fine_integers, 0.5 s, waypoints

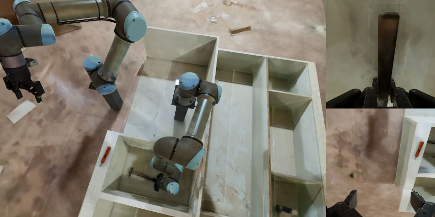R 375 -370 881, 49 -1 -87, -1 100 -2, 87. L 588 209 79, -4 -44 -90, 99 -11 0, 21. Camera 574 270 1586, -37 -8 -93, -21 98 0
37505,-37020,88117,-123,26240,-198,8743,58810,20904,7866,20786,18666,-4791,2058

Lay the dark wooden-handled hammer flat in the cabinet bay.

37507,-37020,88120,-124,26240,-198,8750,58724,20999,7447,20763,18680,-4795,30
